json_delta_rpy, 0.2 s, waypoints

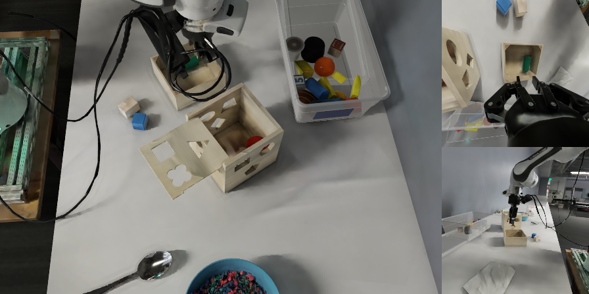R 523 -10 128, -4 30 -95, -45 85 28, 38. Camera 533 -614 842, 3 45 -89, 100 -7 0

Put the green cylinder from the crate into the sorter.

{"arm": {"position": {"x": -24.7, "y": 30.3, "z": -31.4}, "rotation": {"roll": 0.5, "pitch": 7.1, "yaw": -2.5}, "grip": 0.43}}
